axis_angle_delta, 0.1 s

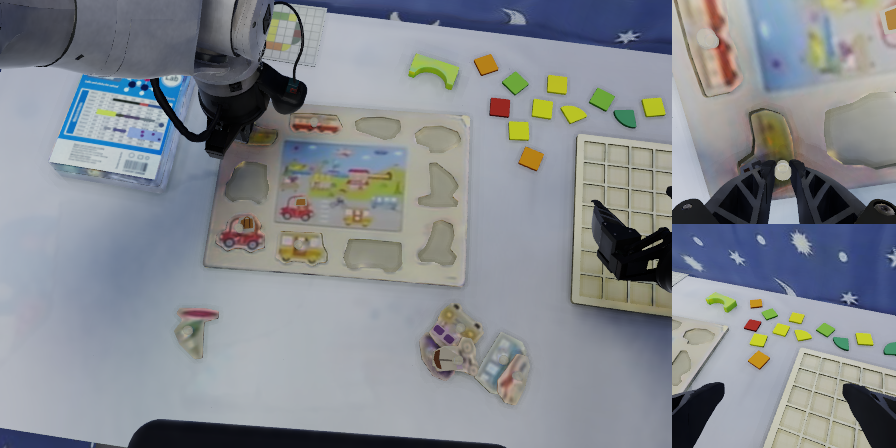R 353 -297 132, 77 24 -59, 27 -96 -3, 82. L 465 141 27, -1 1 -100, -98 18 1, 10. Camera 81 -4 794, 33 2 -94, 7 -100 0

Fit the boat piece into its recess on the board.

left position: 0.1 0.0 -0.2; rotation: 0.39 -0.63 -0.68 0.1; gripper: 0.0
